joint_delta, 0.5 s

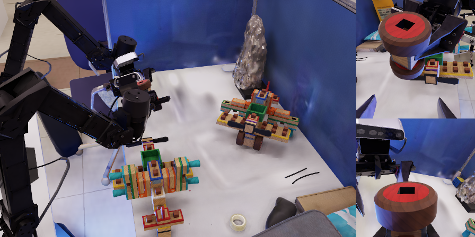R joints 17 98 47 43 -42 -28, 394 -48 186, 47 87 -13, 85 -40 35, 31. L joints -15 114 64 31 65 30, 396 15 151, 8 -99 -11, -99 -7 -15, 66. Camera 161 -819 740, 31 71 -63, 92 -40 0

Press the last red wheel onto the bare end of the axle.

R500500500500500500469 L510486492482506511501
